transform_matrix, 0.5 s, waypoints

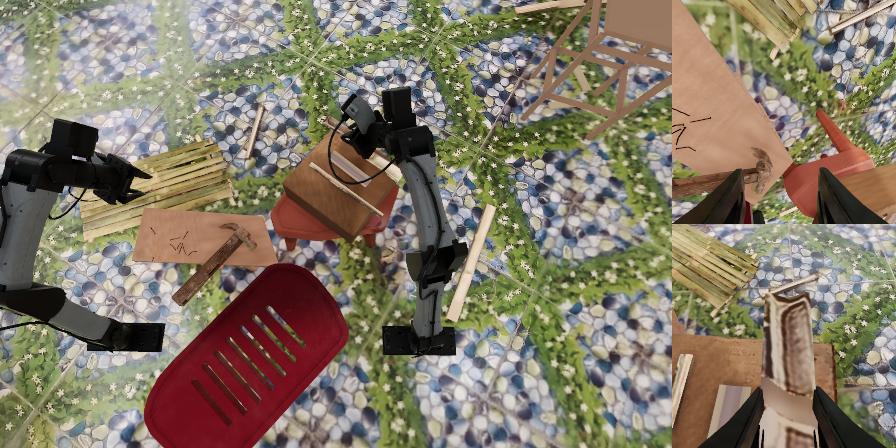R 513 -209 430, 41 64 -65, 83 -55 -2, 29. L 375 303 413, 24 -29 -93, 83 -43 35, 44. Camera 57 -181 1199, 27 0 -96, 1 -100 0
right matrix: 0.369 0.834 0.411 0.513 0.536 -0.552 0.639 -0.209 0.759 -0.016 -0.651 0.430; gripper: 0.029
left matrix: 0.502 0.831 0.241 0.375 0.854 -0.432 -0.289 0.303 -0.136 0.351 -0.926 0.413; gripper: 0.044

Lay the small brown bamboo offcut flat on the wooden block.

right matrix: 0.395 0.815 0.424 0.523 0.538 -0.579 0.612 -0.213 0.745 -0.014 -0.667 0.415; gripper: 0.000
left matrix: 0.501 0.831 0.243 0.375 0.855 -0.431 -0.288 0.303 -0.135 0.352 -0.926 0.413; gripper: 0.045
